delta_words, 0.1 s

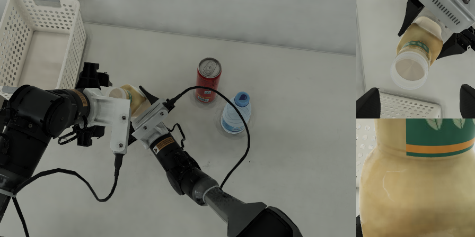R -107 829 359, -54 8 84, 78 -33 54, 65. L -142 674 290, 20 88 44, -14 47 -87, 62. Camera 931, 0 93 36, 100 0 0

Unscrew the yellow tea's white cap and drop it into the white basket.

R left 6 up 4 near 7 tipaway 4 ccw 2 close 41 L right 2 down 5 near 4 tipnear 1 cw 1 tipleft 2 close 1
